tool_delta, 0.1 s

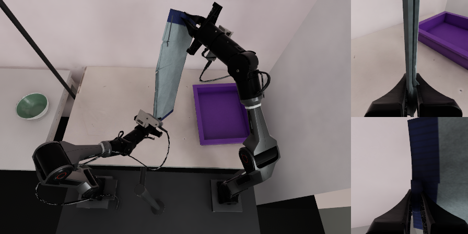R 40 369 517, -63 -1 77, -45 82 -35, 11. L -69 813 412, 54 45 71, 80 -2 -59, 12. Camera 936, 2 89 46, 100 -2 0

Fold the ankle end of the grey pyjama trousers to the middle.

R500500500500500500489 L500501500499500501488
